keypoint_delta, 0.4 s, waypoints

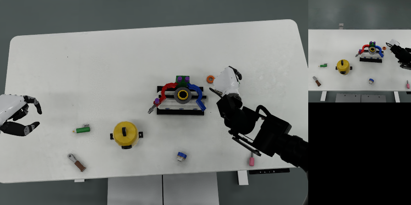R 269 929 347, 24 97 9, -42 2 91, 15, tips -41 130 186, -46 167 205, -49 122 152, -69 128 142, -89 134 133. L -320 740 188, 65 76 -1, 12 -9 99, 21, tips 37 100 198, 41 157 210, 44 111 155, 65 115 148, 87 119 142. Camera 959, 0 95 30, 100 0 0

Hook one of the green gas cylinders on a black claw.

R512465371386506488401502461i500500500m500500500r500500500l500500500 L500500500501500505500500495i500500500
